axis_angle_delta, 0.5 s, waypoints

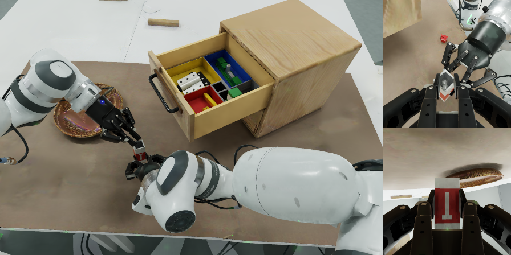R 395 185 109, 72 46 -52, -47 88 13, 32. L 416 196 185, -35 -69 -64, -93 32 17, 25. Camera -2 -3 862, 57 3 -82, 5 -100 0

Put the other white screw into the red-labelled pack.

right position: -4.2 -2.2 0.0; gripper: 2.1
left position: 0.6 0.7 4.3; rotation: 0.69 -0.64 -0.33 3.7; gripper: 2.4
